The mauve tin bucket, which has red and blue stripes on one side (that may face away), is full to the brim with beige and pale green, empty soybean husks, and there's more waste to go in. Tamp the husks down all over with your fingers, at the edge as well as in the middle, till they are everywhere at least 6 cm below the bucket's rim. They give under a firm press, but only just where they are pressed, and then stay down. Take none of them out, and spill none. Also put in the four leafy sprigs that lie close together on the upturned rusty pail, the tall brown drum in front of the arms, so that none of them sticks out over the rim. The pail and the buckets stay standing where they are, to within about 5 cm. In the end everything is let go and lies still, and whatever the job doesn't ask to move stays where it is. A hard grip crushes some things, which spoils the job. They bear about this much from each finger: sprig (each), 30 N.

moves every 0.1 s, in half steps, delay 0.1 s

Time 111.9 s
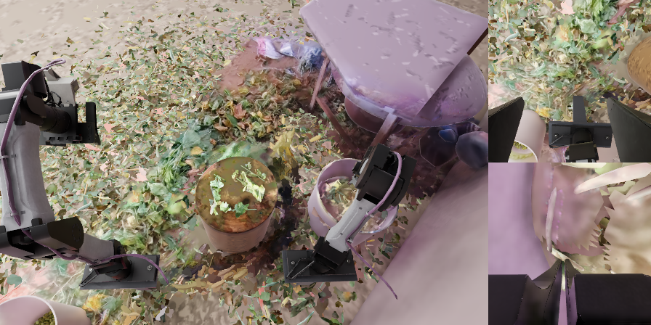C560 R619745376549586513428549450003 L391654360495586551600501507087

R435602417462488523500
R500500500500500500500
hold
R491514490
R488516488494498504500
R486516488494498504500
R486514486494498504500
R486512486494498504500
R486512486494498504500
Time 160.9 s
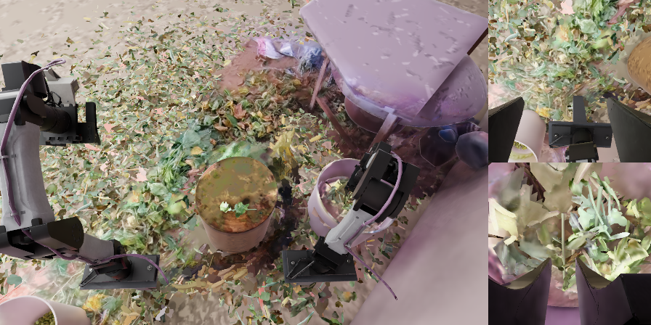C560 R600739359510598516582501442044 L391654360495586551600501507087

R494518493494498504500
R494518493494498504500
R494518493494498504500
R495466496
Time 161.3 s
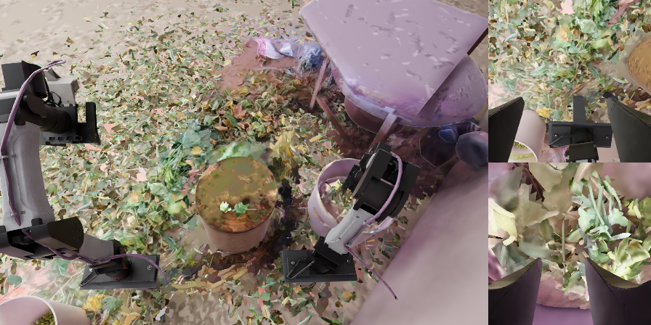C560 R600740358509598515582501442044 L391654360495586551600501507087

R496414498
R497366514
R504336543516498492500
R484342559517500490500
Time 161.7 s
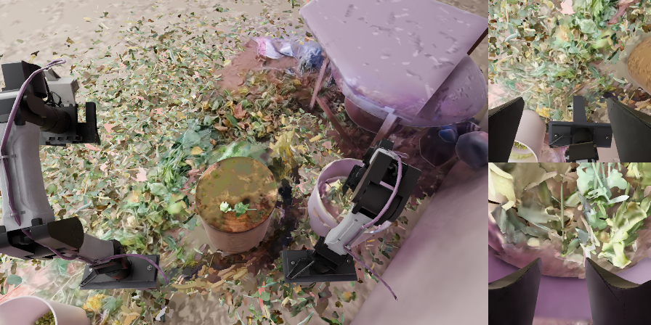C560 R597726355506599509581500442044 L391654360495586551600501507087

R459358563514500493500
R462408549511500494500
R484444533511502494500
R497468514508504497500
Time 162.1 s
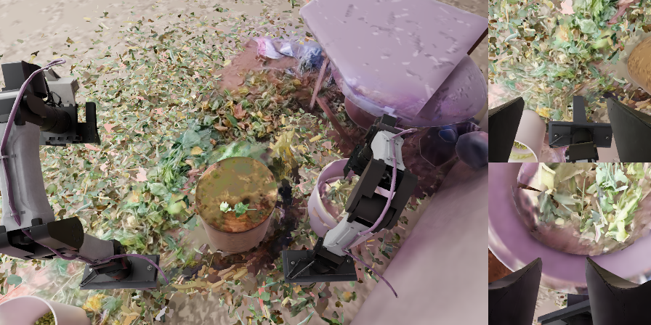C560 R593712362507599512582501443044 L391654360495586551600501507087

R498472510506502496500
R499472513506500496500
R499472513506500496500
R498478510506500496500
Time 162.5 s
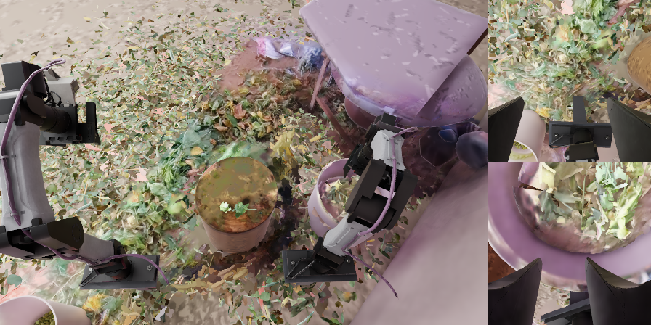C560 R593710362508599512582501442044 L391654360495586551600501507087

R500484506
R499492502
hold
hold
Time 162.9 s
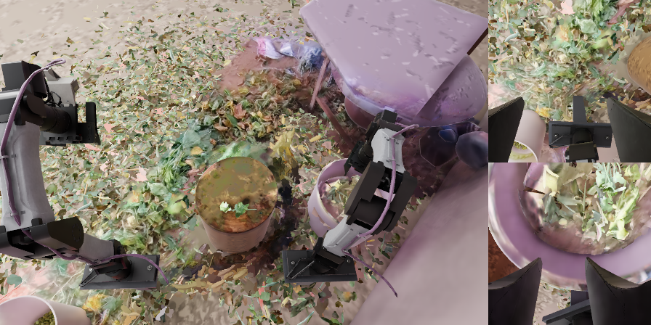C560 R592708363509599514581501442044 L391654360495586551600501507087

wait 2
R495500502500496500500
R484498508500490500500
R465496516500478500500
R447494524499466502500
R428492527497452501500
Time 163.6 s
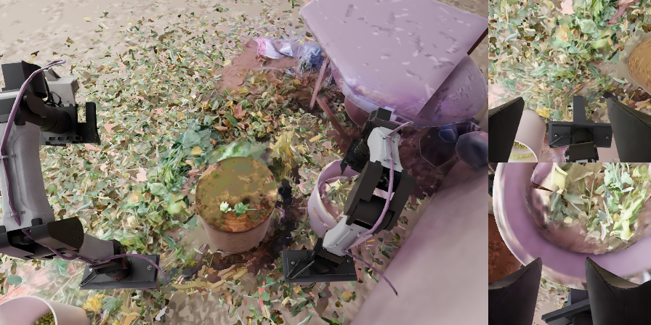C560 R587707365508599515586501449044 L391654360495586551600501507087

R410492530497442501500
R391494528496430500500
R378496523496422500500
R367496514494416500500
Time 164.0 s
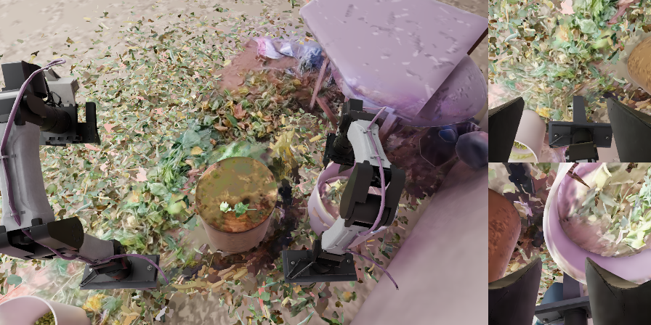C560 R569704370504599516598499482044 L391654360495586551600501507087

R357498501491410501500
R350500490491406501500
R347504478491404501500
R347504463490402498500
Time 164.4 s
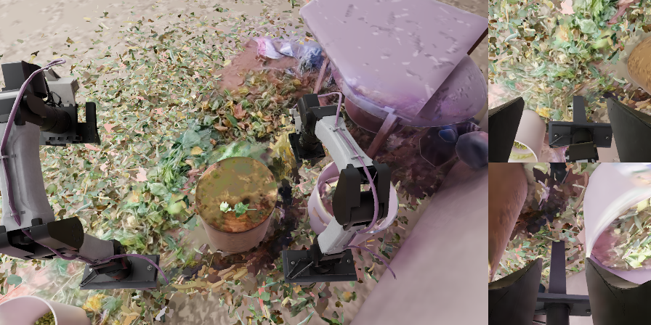C560 R544701369498599516595497532044 L391654360495586551600501507087

R348504448490402498500
R355504436490402498500
R366504427490406498500
R376506418490410498500
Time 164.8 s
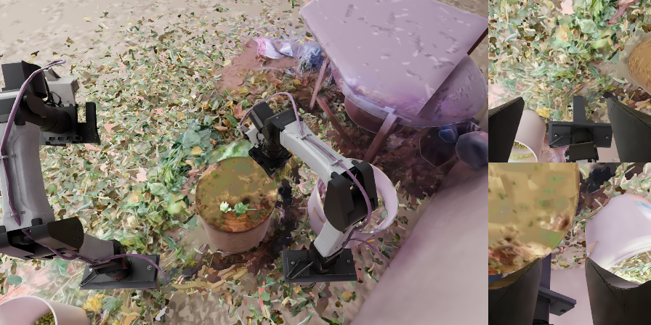C560 R519698358493599512565496576044 L391654360495586551600501507087

R388506415490414498500
R404508413489420495500
R420508417491428496500
R434512423491438496500
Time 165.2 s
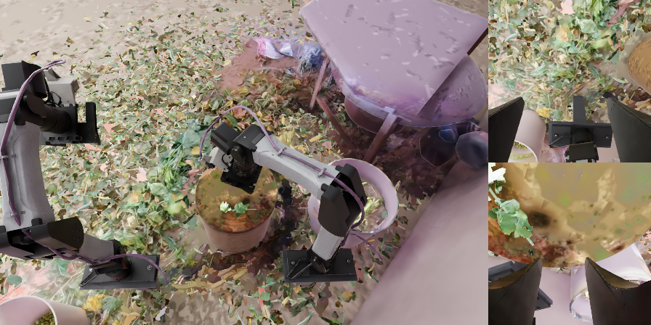C560 R502696344491599507525496597044 L391654360495586551600501507087

R449512434491448496500
R461514447491458496500
R475516466491472496500
R486518481491484496500
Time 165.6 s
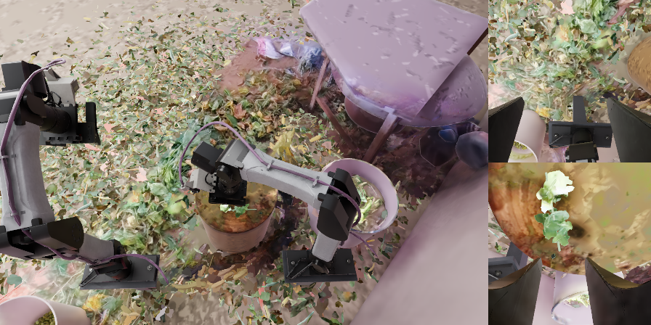C560 R495695335490599504503496600044 L391654360495586551600501507087

R493520491491490496500
R494520493491492496500
R494520493491494496500
R494520493491494496500
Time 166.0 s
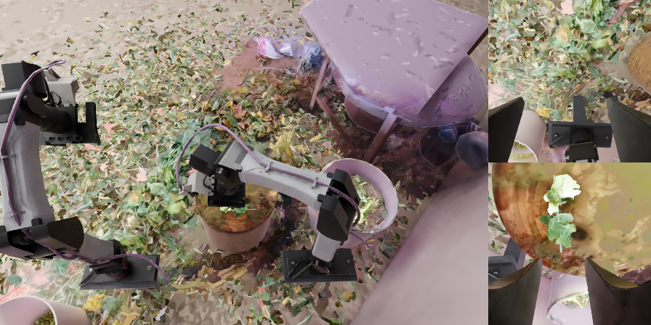C560 R495695335490599504501496600044 L391654360495586551600501507087

R494520493491494496500
R496516494493496497500
R498508495
hold
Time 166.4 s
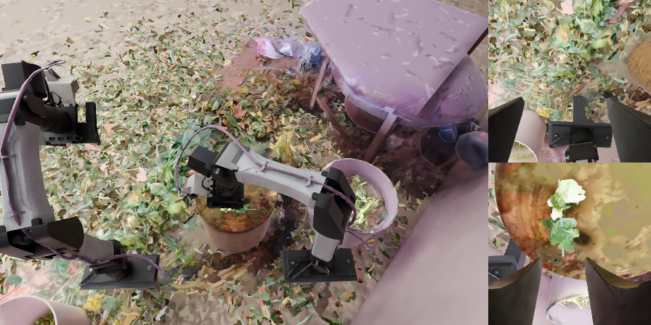C560 R494697334492600501499499600044 L391654360495586551600501507087

hold
hold
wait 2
R500530500
R499560497500498500500
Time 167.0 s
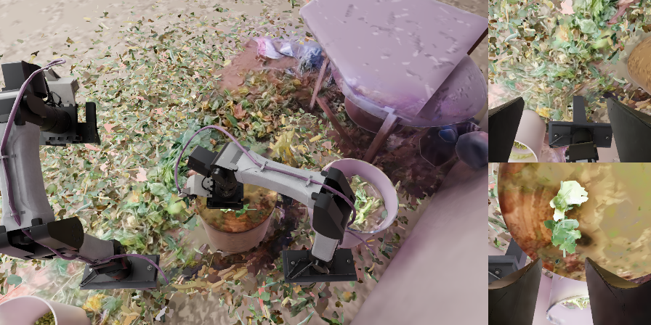C560 R494698334491600500498500600044 L391654360495586551600501507087

R504562495
R510560491
R506556496
R507554494
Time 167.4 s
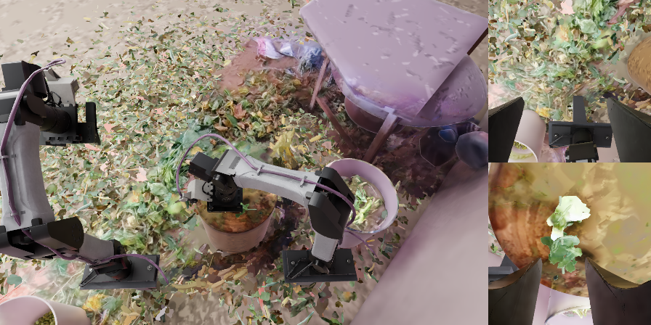C560 R493707334490600500498499600044 L391654360495586551600501507087

R509546493
R509536495
R506532496
R506524496499500497494
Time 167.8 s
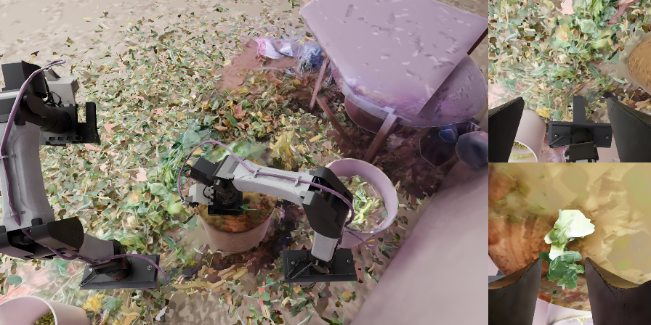C560 R493711334491600500498500600044 L391654360495586551600501507087

R507520494499500497494
R507516494501500498489
R508514497501500498489
R508514497499500497489
